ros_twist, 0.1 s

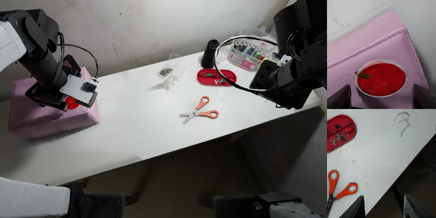R 279 -237 188, 35 -21 -91, -50 -87 0, 40. L 287 293 121, 1 13 -99, -98 20 2, 64. Camera 48 5 569, 42 3 -91, 2 -100 -2

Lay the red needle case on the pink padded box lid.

right_twist: {linear: {x: 0.000, y: 0.000, z: 0.000}, angular: {x: 0.00, y: 0.00, z: 0.00}}
right_gripper: {position: 0.042}
left_twist: {linear: {x: -0.051, y: -0.080, z: 0.154}, angular: {x: 0.00, y: 0.00, z: 0.00}}
left_gripper: {position: 0.063}
